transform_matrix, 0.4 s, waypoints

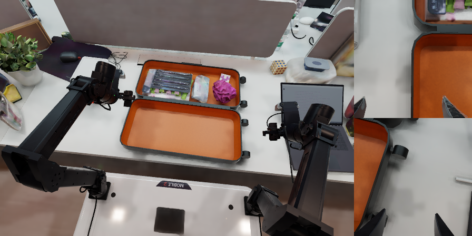R 251 -353 187, 55 10 -83, 16 -99 -1, 48. L 321 268 189, 49 -2 -87, -2 -100 1, 68. Camera -139 -3 842, 52 4 -85, 10 -99 2
right matrix: 0.816 0.164 0.554 0.251 0.133 -0.986 0.097 -0.353 0.563 -0.006 -0.827 0.187; gripper: 0.048
left matrix: 0.869 -0.020 0.495 0.321 -0.012 -1.000 -0.019 0.268 0.495 0.011 -0.869 0.189; gripper: 0.068

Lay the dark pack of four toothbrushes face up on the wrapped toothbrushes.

right matrix: 0.815 0.166 0.555 0.251 0.134 -0.986 0.098 -0.353 0.563 -0.006 -0.826 0.187; gripper: 0.049
left matrix: 0.871 -0.014 0.490 0.322 -0.011 -1.000 -0.009 0.269 0.491 0.003 -0.871 0.185; gripper: 0.070
